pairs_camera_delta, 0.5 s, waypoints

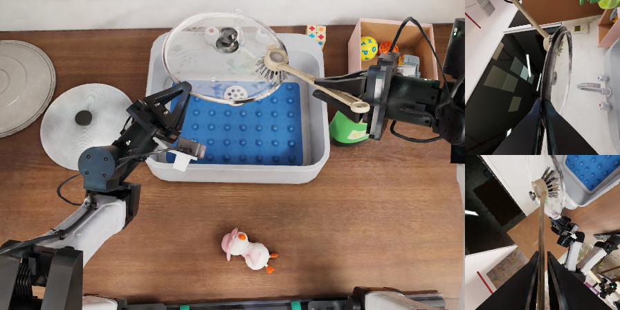R 124 -93 534, -88 -22 43, 0 89 45, 13. L -80 -112 659, 68 -73 -6, 19 9 98, 6. Camera 894, 1 -36 -93

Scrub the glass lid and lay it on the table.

R: position x=-48 y=-108 z=+70 rotation rx=-6.5 ry=+2.2 rz=+4.2 grip=-13 | L: position x=+0 y=+0 z=-1 rotation rx=-0.2 ry=+0.6 rz=+0.3 grip=-6
